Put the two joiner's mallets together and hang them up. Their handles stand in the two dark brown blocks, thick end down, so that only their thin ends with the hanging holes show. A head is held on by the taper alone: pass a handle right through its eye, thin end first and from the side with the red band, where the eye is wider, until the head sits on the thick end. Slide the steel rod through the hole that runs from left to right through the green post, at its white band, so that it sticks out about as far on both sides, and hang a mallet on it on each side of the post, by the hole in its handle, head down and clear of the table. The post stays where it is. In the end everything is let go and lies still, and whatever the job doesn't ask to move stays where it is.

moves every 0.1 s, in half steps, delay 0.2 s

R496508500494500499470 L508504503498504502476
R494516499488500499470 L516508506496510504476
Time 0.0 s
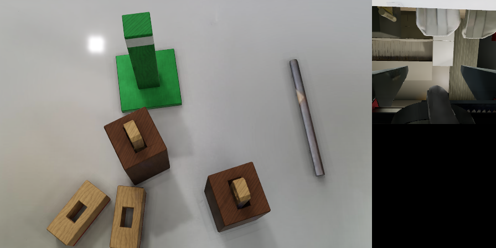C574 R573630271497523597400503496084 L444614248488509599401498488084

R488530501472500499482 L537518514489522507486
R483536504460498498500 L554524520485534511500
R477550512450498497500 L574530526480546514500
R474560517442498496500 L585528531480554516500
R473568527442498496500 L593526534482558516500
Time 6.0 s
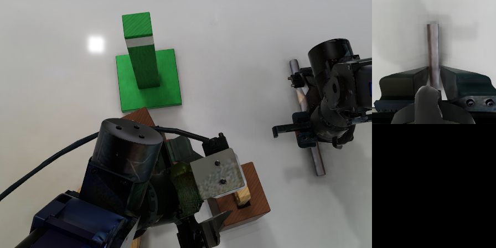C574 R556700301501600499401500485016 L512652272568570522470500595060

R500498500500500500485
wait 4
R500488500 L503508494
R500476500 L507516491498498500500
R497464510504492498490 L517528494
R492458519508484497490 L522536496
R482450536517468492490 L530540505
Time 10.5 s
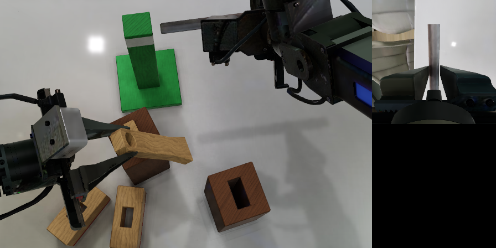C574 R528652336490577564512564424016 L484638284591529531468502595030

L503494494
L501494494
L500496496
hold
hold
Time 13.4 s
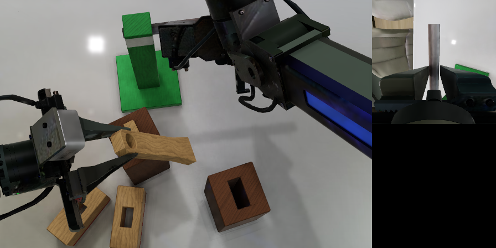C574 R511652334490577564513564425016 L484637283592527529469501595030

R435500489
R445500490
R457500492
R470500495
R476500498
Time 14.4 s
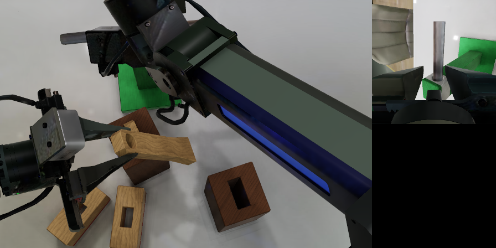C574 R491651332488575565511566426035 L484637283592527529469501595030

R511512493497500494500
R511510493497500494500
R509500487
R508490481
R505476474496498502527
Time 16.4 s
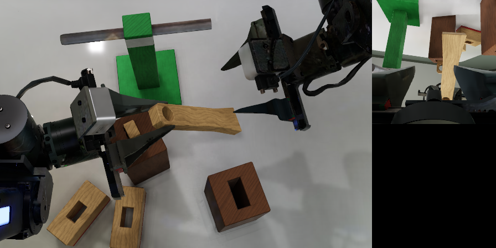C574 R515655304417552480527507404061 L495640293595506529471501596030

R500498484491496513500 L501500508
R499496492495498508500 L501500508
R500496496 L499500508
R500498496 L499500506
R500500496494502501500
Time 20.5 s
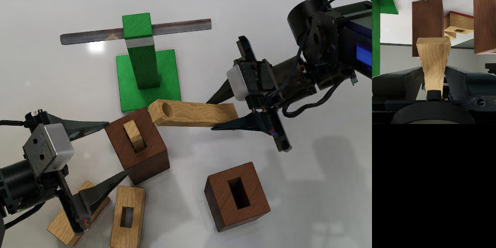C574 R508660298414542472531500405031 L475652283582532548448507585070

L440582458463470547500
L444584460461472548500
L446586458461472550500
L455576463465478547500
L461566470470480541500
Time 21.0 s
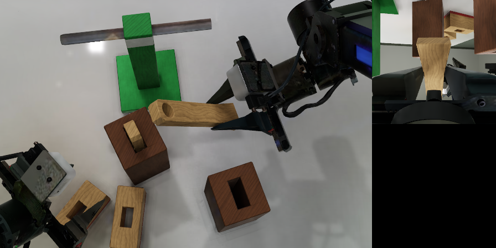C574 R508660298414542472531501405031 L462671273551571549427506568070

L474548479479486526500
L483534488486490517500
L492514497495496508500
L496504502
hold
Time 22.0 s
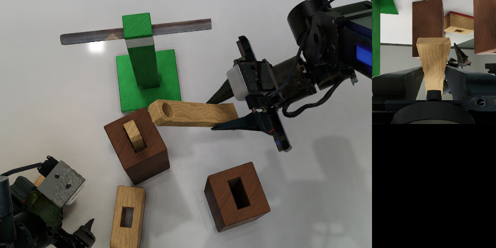C574 R508660298414542472531501405031 L457682268531586540420500560070

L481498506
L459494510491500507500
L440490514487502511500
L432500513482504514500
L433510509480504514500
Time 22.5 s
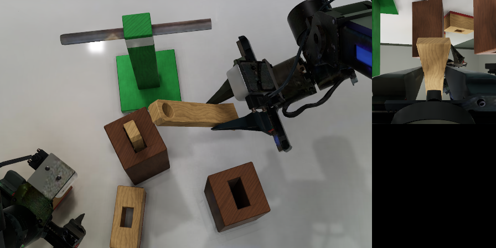C574 R508660298414542472531501405031 L448680272526590536419500559070

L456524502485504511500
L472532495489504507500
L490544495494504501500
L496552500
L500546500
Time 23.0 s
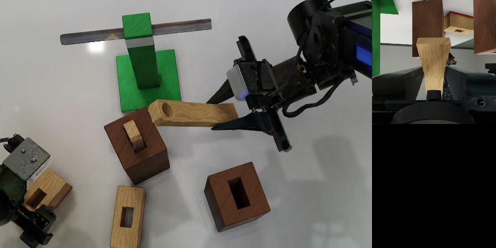C574 R508660298414542472531501405031 L439686273521594527420501560070

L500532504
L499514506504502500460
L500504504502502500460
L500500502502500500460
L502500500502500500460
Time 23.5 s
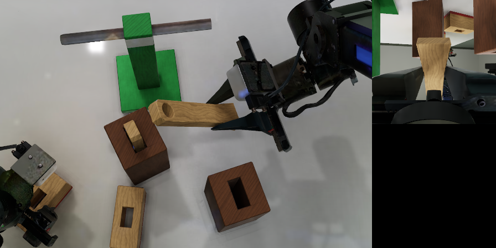C574 R508660298414542472531501405031 L439693273521594527420501561044

L502500502502500500460
L502500500500502500460
L502488500
L502476500
L512452505500494496490
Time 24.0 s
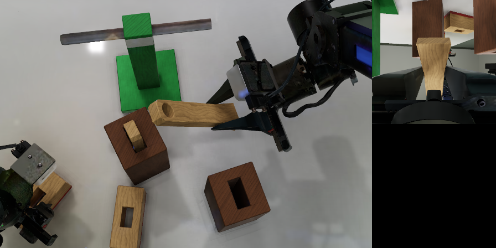C574 R508660298414542472531501405031 L439693273521594527420500560044

L521436510501488494490
L534414518497476488490
L542398520496468483490
L546388523496462481490
L548386527496460479490
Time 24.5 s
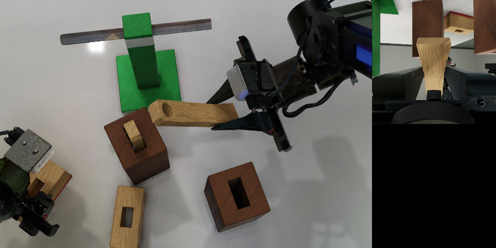C574 R508660298414542472531501405031 L444677276522593529414504551044

L552388525496458479490
L554390524494456477490
L558392524496456478490
L560396524496454479490
L568402525496454479490
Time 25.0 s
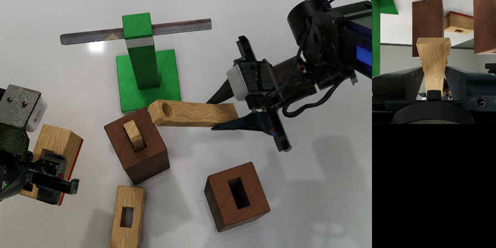C574 R508660298414542472531501405031 L456651282525591534404518521044

L569406529494452481490
L575414530496452481490
L577420530496452481490
L570434527497458486490
L559446528497462488490
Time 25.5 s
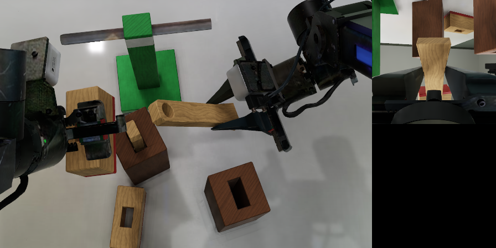C574 R508660298414542472531501405031 L475632287526588539406533488044

L540472522499474494490
L526488517500482496490
L515500514502490500490
L513502515504494500490
L505496515506498501490
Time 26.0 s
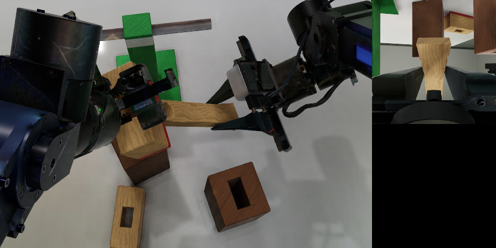C574 R508660298414542472531501405031 L485627290525588540412538471044

L501490514506498501490
L499488512506498501490
L497490512
L497490512
L499490510
L497490508
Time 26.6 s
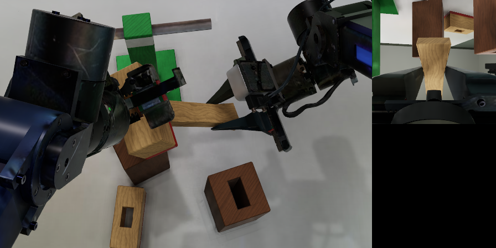C574 R508660298414542472531501405031 L486628291525588541412538470044

L499492506
L500494504
L500496502
hold
hold
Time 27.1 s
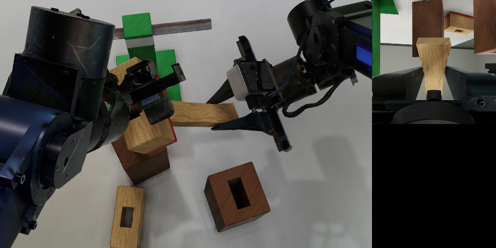C574 R508660298414542472531501405031 L486627292524587543413538470044

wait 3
L504502500
L506504503500502500490
L510508503
L510512503
L506516499
L500514498
L496516496
L495518493
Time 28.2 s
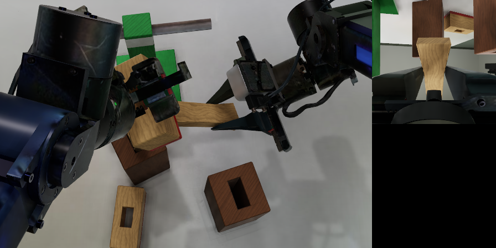C574 R508660298414542472531501405031 L488627293525586544412539472044

L495518493498500496490
L496516496501502490490
L499516494504502478490
L503514494507502469490
L504516496508502465490
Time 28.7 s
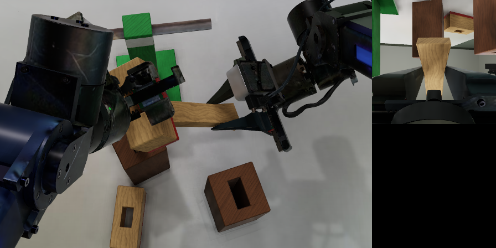C574 R508660298414542472531501405031 L487629293529584545415544472044

L506518499510502465490
L506514499509502471490
L506508499506502479490
L506504499503502488490
L506502497501502494490
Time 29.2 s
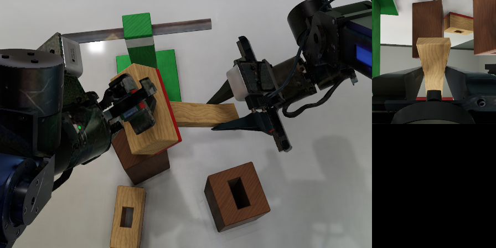C574 R508660298414542472531500405031 L487632293547572551427564476044

L504502496
L502504496
L502504496
L502504496
L502502496
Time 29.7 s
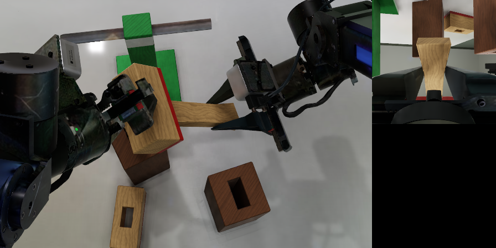C574 R508660298414542472531501405031 L487632293548571551429566476044

L502502496
hold
hold
hold
hold
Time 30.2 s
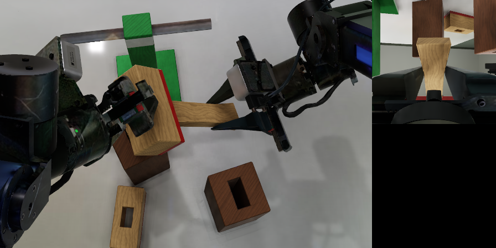C574 R508660298414542472531501405031 L488632292549571551429566476044

L508512503502500498490
L518522506
L535538512502498498490
L545550515
L546556519
L546556519
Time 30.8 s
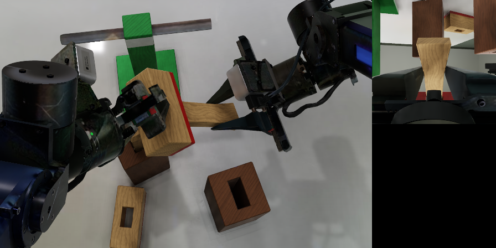C574 R508660298414542472531501405031 L493639294550570551430567477044

L539546516
L529534515
L515516510502498500519
L507506507500498500519
L502500504500498500516
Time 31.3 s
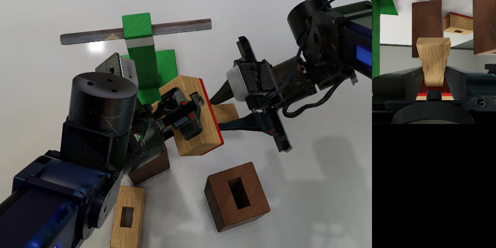C574 R508660298414542472531500405031 L501649296550570552430567477045

hold
L498506500
L498506500
L498504500
L498504502504494502500
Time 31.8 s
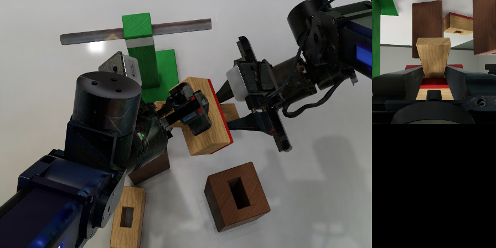C574 R508660298414542472531500405031 L502648297550569552430568477061

L498502500508490503500
L494500501519478508500
L490494503531468511500
L485486509545456515500
L483482510553450515500
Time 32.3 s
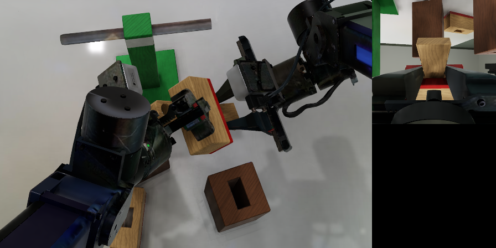C574 R508660298414542472531500405031 L501649296541565564430567476061

L481480512551450513500
L479482510543456512500
L481486506529468509500
L484490502519478506500
L488496499510488503460
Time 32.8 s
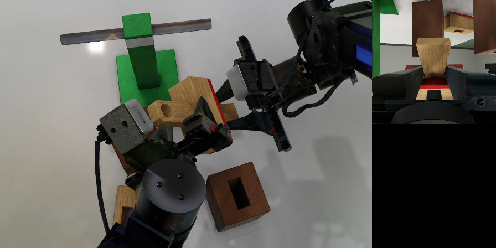C574 R508660298414542472531500405031 L500646298511541590430568477061

L490502497504494502460
L492504495500496502460
L492506495500498502471
L500502496500500500484
L502502496500502500485
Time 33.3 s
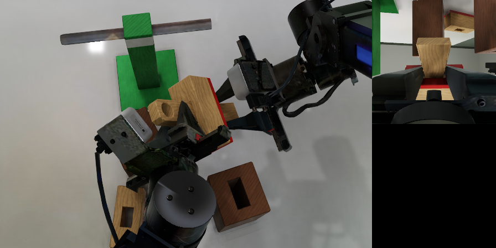C574 R508659298413541472531501405031 L498646298504537593430568476016

L500502498500502500485
hold
hold
hold
hold
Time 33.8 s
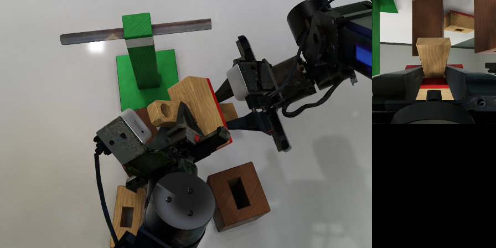C574 R508659298413541472531501405031 L498646298504537593430568476016

hold
R502502500500500500522
R502502500500500500522
R502502500500500500518
L498498502
L498496502
L498496502
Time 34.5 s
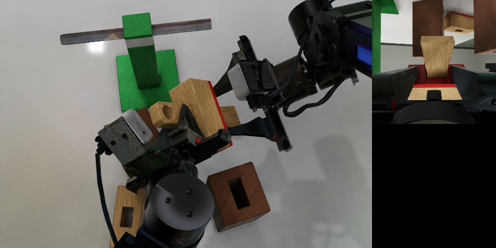C574 R508659298413542472531501405051 L499647298506538592430567477016

hold
L490488499
L484480498
L471464493
L461454490
L457448488
L457450488
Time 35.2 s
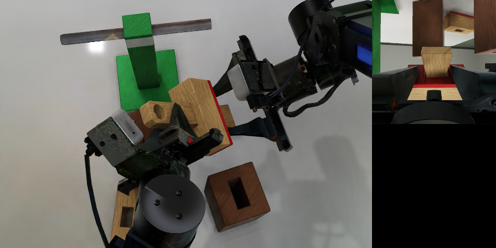C574 R508659298413541472531501405051 L494641296505537593430568476016

L467462491
L477474494
R512498503 L488486497
R523492506 L496490500
R545490509 L502496504500504504490
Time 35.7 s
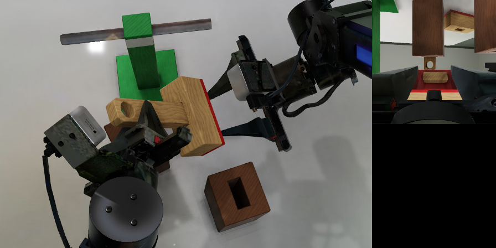C574 R508659298413541472531501405051 L487634294505538592430567476016

R562490506 L505500509501506508490
R589500491 L520510522500516518490
R609508477 L531518533499522526490
R612512467 L548528547496530536490
R603510460500496496500 L557538552496534544490
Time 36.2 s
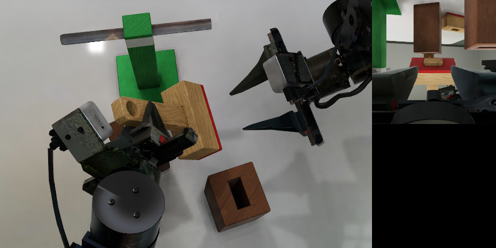C574 R524656299412540473530501405051 L490637296509541591421559481016

R572506465500494496500 L568544559493534546490
R547502475500494496500 L572546564493532546490
R522500484 L567546573494528542490
R511500489 L562546581494526542490
R507500493 L554546586492520539490
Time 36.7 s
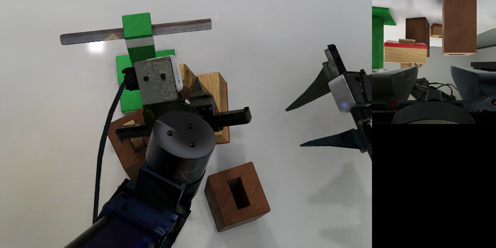C574 R539658294413541472531502405051 L505649311515551585404528500016

R505500492 L548548585490518537490
R505500492 L531542571493512529490
R505500494 L514536558493510525490
R504498496 L496520540496504518490
R504498498 L483506528499502510490
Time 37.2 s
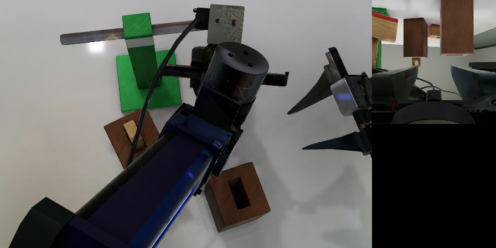C574 R539658293413541472532501405051 L516661329513560579401504513016

L484498518
L491494513
L499494508
L501494506
L501494506
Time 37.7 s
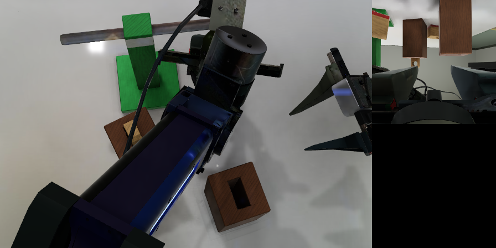C574 R540658293414542471532501405051 L514662332511561578401500514016

L501494506
L500496504
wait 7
L498502500
L494502501496500500490
L490502501
L488502503
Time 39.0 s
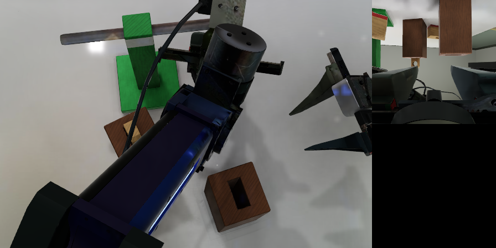C574 R540658293414542471532501405051 L514661332512561578401500514016

L492502501
L494502501
L494500501
L492500503
L492500503
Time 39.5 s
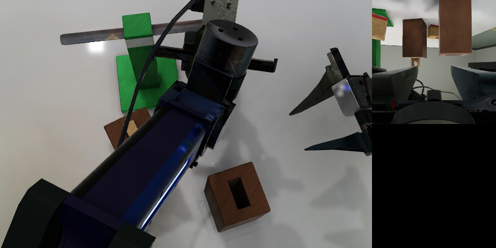C574 R540658293414542471532501405051 L511662333512562578401501514016

L494500501
L496500500
L494500497
L492500497
L490500497
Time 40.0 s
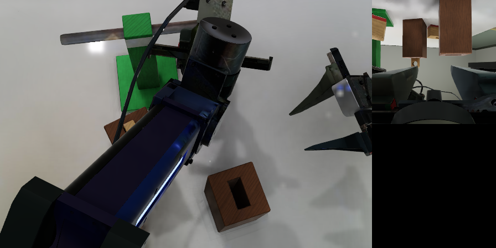C574 R540658293414542471532501405051 L510662334512562578401501514016

L494496497
L496496498
L498496498
L498496498
L498496498
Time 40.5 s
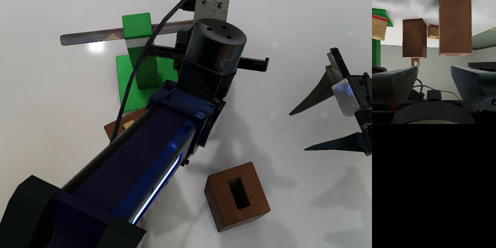C574 R540658293414542471532501405051 L509662334512562578401501514016

hold
hold
hold
hold
hold
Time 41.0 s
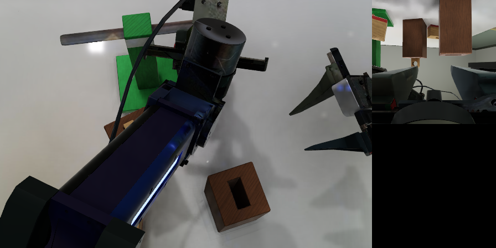C574 R540658293414542471532501405051 L509662333511562577401500514016

L496500500500494500490
L494498499500486500490
L486498499500476500490
L482496500500470500490
L474496501502466500490
L468498501502466500490
L466502501506472501490
L468500503512480501490
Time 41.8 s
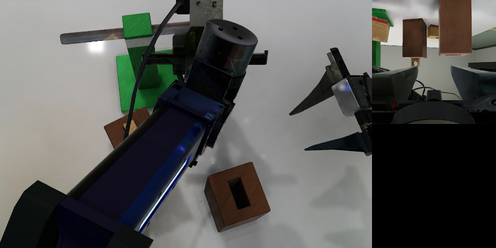C574 R540658293414542471532501405051 L505661332496562578400500495016

L469500505518488502490
L469498507522492502490
L471494507520496502490
L471494505516496504490
L472496501508496503490
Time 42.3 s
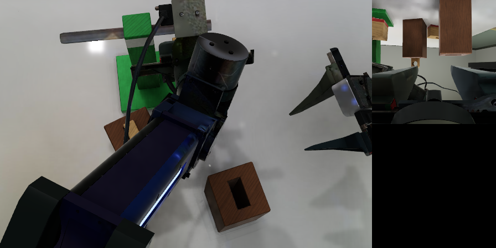C574 R540658293414542471532501405051 L499662333490554584401501487016

L474498499
L482500500502498502514
L492498501502498502513
L498498502502500500510
L498506498
